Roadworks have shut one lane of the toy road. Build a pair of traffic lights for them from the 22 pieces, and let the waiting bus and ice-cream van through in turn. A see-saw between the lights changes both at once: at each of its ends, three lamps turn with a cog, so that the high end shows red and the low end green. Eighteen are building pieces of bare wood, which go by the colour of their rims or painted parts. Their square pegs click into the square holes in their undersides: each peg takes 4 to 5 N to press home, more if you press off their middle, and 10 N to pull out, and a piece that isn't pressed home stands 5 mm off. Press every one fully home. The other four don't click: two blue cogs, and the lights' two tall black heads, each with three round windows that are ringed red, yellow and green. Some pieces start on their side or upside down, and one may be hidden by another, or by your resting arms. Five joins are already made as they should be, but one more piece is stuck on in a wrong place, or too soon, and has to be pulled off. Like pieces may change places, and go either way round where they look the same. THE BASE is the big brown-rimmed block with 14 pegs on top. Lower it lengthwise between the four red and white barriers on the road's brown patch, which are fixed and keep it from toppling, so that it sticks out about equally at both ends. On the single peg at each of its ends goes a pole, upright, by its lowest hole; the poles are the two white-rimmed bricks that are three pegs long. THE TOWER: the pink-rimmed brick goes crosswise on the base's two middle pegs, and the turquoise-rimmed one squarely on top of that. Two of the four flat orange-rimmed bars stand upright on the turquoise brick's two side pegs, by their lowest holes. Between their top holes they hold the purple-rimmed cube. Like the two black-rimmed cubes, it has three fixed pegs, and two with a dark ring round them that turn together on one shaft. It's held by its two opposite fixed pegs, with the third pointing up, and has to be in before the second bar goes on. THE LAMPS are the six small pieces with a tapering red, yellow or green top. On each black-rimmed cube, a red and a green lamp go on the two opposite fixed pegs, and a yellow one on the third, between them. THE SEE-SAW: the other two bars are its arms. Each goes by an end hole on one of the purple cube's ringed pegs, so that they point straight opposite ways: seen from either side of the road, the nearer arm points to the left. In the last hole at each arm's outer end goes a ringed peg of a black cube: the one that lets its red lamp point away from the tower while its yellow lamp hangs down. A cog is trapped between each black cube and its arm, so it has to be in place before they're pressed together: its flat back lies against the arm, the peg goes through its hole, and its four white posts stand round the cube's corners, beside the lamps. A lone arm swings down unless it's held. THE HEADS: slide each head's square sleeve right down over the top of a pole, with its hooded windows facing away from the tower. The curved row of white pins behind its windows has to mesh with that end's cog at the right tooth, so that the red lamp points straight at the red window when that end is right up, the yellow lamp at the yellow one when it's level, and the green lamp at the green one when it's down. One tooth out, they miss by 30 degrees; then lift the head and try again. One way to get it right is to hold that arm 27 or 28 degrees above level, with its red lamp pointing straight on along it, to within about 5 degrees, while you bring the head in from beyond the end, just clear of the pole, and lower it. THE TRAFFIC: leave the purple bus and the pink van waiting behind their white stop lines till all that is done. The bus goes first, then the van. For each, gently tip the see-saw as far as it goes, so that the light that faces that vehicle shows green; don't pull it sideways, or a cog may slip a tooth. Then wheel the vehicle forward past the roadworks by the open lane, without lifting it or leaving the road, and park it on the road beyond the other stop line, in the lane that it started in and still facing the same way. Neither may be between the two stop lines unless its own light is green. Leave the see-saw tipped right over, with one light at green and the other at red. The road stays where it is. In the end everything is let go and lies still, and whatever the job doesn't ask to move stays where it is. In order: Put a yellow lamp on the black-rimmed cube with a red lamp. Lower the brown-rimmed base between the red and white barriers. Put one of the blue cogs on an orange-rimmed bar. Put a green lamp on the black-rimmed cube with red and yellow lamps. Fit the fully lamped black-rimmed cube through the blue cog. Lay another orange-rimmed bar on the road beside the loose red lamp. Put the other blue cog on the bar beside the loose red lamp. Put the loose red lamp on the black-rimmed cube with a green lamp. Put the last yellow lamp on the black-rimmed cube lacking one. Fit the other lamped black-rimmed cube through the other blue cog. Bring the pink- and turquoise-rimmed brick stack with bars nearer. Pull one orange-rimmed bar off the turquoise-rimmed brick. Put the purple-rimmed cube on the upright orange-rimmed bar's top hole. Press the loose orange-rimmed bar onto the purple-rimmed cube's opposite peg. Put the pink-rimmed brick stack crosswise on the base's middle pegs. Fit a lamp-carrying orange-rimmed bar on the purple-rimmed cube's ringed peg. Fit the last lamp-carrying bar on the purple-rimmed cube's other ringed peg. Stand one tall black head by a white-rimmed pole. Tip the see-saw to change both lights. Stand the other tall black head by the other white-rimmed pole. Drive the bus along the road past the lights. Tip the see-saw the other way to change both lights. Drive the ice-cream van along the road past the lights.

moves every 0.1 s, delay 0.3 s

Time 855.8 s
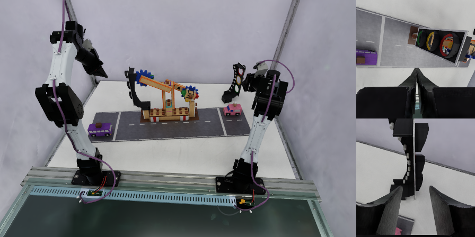C544 R594665496470511595595500530046 L419630459524578557586455525000

L503491503505504506500
L506486504508508512500
L510480506512511518500
L511479506513512521500
L511480507513511522500
L510478509514510523500
L513477512514509523500
